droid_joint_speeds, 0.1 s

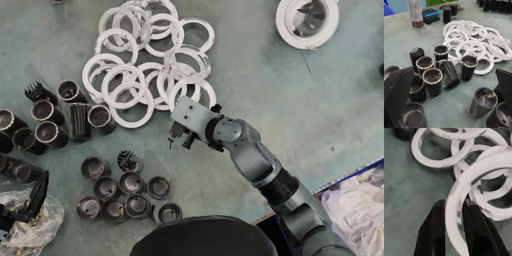R joints -43 -11 26 -4 -4 54 35, 327 19 69, 47 60 -65, 83 -56 9, 14. L joints -7 24 65 -38 -3 58 -81, 224 290 200, 91 -32 -27, -33 -95 2, 82. Camera 115 16 738, 27 -3 -96, -10 -99 0

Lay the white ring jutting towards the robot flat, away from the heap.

[0.01, -0.01, 0.00, -0.03, 0.00, 0.00, 0.00, 1.00, 0.00, 0.00, 0.00, 0.00, 0.00, 0.00, 0.00, 0.00]
